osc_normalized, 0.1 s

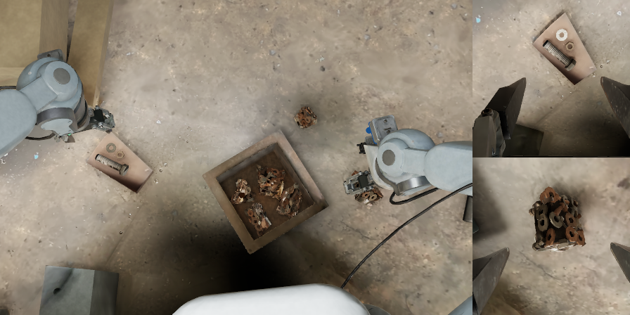R 311 -289 99, -1 0 -100, 14 -99 0, 92. L 452 275 211, 1 0 -100, 16 -99 0, 69. Camera 107 20 1450, 21 -2 -98, -10 -99 0

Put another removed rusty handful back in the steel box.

[-0.002, 0.001, -0.017, 0.000, 0.000, 0.000, -0.82, 0.000, 0.000, 0.000, 0.000, 0.000, 0.000, -0.38]
